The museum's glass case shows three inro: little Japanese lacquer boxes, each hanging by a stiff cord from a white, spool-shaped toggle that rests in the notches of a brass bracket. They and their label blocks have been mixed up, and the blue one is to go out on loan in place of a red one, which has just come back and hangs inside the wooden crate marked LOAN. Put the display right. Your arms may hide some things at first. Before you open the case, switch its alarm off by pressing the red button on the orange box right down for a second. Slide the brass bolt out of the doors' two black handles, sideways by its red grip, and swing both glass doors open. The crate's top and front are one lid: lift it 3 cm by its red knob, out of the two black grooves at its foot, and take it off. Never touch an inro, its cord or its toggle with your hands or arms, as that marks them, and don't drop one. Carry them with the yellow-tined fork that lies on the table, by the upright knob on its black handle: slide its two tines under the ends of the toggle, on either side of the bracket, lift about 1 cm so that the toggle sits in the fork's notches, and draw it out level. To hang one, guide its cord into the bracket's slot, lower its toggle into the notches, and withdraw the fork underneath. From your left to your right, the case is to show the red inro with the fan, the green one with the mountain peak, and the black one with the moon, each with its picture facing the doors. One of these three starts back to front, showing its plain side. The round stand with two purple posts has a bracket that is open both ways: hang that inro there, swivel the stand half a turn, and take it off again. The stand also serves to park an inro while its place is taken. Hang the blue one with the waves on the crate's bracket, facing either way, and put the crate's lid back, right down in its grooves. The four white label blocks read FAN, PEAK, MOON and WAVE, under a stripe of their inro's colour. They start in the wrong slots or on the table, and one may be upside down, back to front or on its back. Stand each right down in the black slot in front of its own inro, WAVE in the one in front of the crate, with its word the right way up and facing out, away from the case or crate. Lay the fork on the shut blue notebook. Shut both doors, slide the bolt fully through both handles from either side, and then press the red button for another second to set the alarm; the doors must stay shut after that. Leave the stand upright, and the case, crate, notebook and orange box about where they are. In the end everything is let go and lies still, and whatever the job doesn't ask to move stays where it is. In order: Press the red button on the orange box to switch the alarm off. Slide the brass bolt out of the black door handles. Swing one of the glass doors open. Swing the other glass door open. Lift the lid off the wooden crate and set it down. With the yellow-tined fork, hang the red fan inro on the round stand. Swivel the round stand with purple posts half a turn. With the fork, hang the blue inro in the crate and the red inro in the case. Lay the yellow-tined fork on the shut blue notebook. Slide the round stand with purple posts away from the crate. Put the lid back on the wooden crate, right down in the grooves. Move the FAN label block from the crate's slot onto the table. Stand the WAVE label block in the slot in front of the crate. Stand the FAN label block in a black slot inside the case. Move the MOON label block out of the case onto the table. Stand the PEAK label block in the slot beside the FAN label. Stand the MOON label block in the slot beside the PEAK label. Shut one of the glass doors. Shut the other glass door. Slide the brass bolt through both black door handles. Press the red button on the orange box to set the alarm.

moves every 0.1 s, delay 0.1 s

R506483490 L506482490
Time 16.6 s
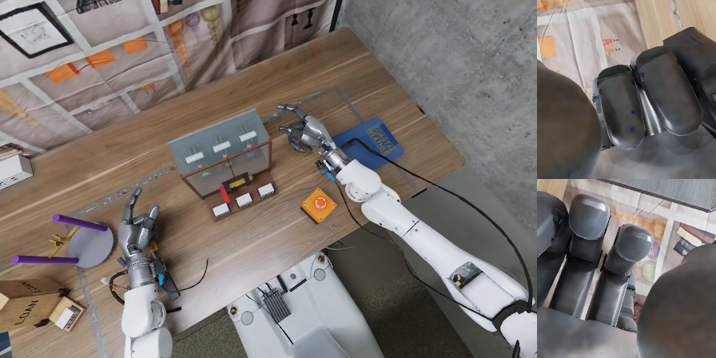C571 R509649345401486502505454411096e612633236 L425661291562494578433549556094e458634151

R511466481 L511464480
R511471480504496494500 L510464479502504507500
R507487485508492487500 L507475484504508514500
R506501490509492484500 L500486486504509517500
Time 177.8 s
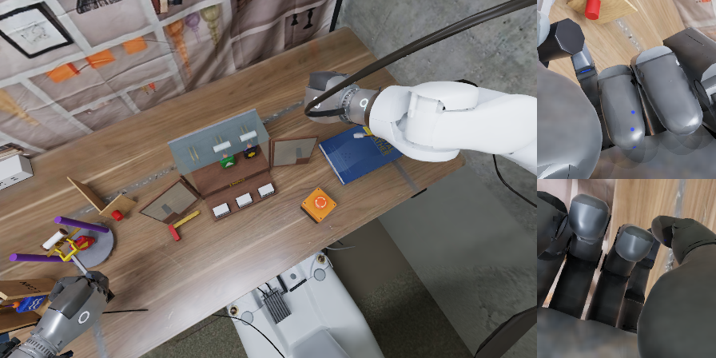C571 R536618339538564567587500451000e628584267 L395651244432548556567508574019e433595123

L487501511e496506514
L492501507e499508510
L498497504
L499494502
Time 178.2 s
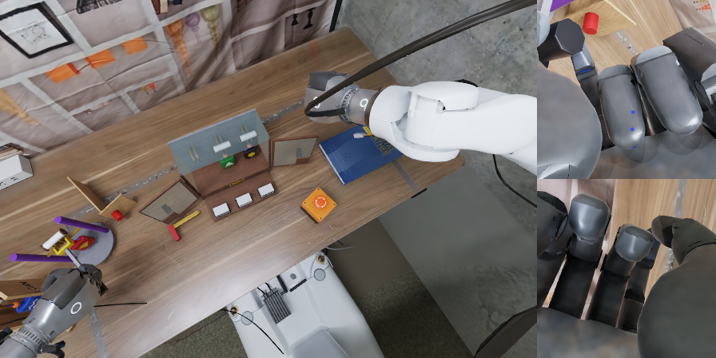C571 R536618339538564567587500451000e628584267 L391651247432547556567509574019e432596127

L498490502
L500489501
L501488500
L500487501
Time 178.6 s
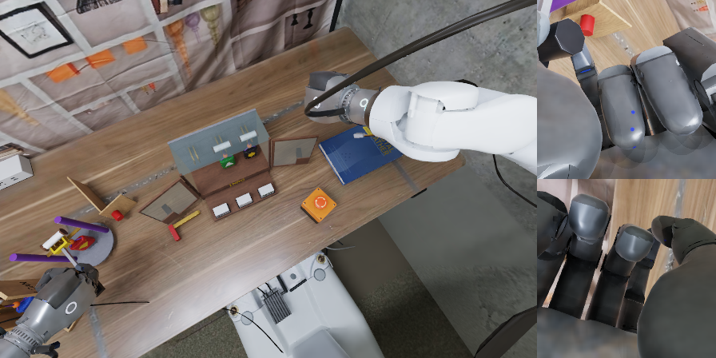C571 R536618339538564567587500451000e628584267 L391648247432548555567509574019e431596128

L500491501
L500495501e501504501
L501498501e502505500
L501498501
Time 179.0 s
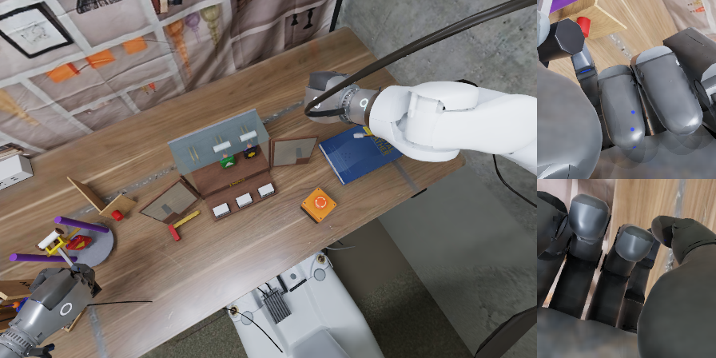C571 R536618339538564567587500451000e628584267 L390646247432548555566509574019e431595128

L501498501
hold
hold
hold
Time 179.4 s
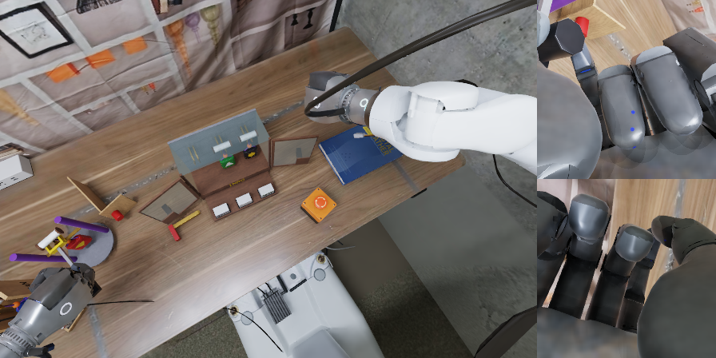C571 R536618339538564567587500451000e628584267 L391645248432548556567509574019e431596128

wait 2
L505500496500499500490
L510500491
L514500488
L514500487
L520499483
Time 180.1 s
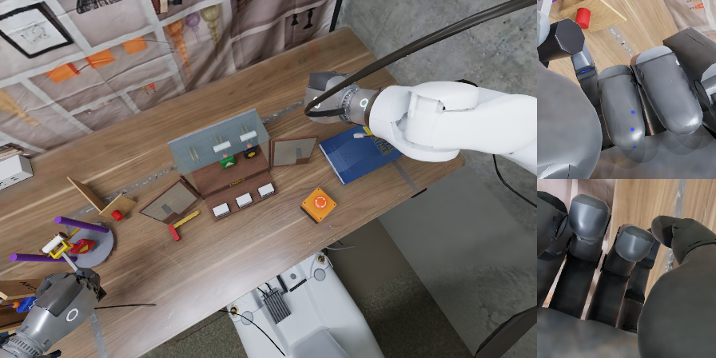C571 R536618339538564567587500451000e628584267 L395645244431548555566509575019e433597124

L526499478
L532495486500504500490
L535492496500507500490
L531491502501508500490
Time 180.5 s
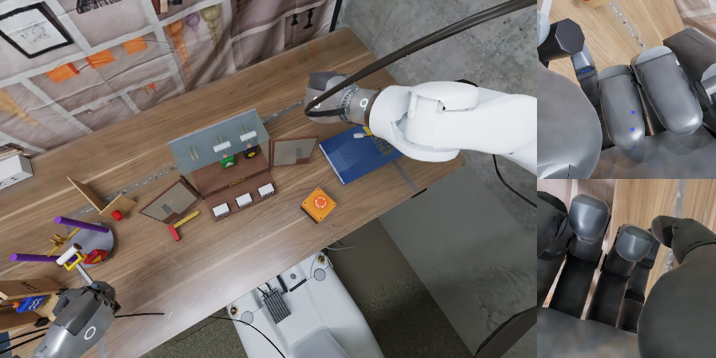C571 R536618339538564567587500451000e628584267 L405645238433548557568509573019e438599117

L532494503500508500490
L535496504500508500490
L535495505500507500490
L535497505500507500490
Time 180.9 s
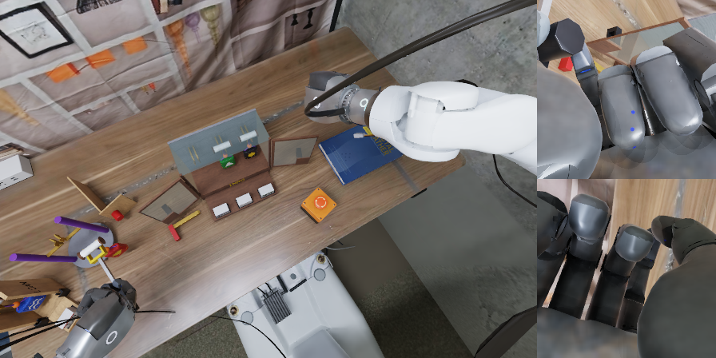C571 R536618339538564567587500451000e628584267 L418642240440548564576508565019e438599116

L536498506500507501490e497493500
L535499507500507500490e496493502
L534500508500506500490
L535501509500506500490
